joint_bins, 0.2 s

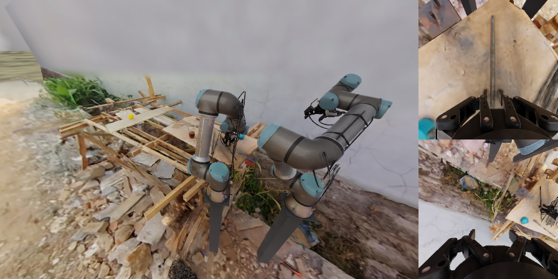R joints 44 -126 110 -95 -70 -40, 380 -314 425, 49 1 -87, 1 100 2, 87. L joints 72 -71 117 -137 -90 -43, 526 221 18, 0 0 -100, -44 90 0, 32. Camera -567 213 834, 81 14 -57, 18 -98 1

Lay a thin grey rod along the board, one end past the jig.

128 128 128 128 128 128 255 128 128 128 128 128 128 0
